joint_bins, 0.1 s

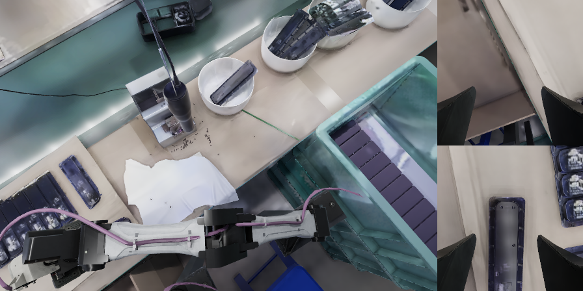R joints 64 149 140 -37 -15 -21, 253 370 85, 6 72 -69, 100 -2 7, 71. L joints 72 90 80 -49 1 2, 113 568 177, 18 49 -85, 94 -34 0, 76. Camera 153 0 759, 23 -13 -96, -50 -87 0

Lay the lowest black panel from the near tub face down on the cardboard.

128 107 97 139 139 140 206 128 128 128 128 128 128 228
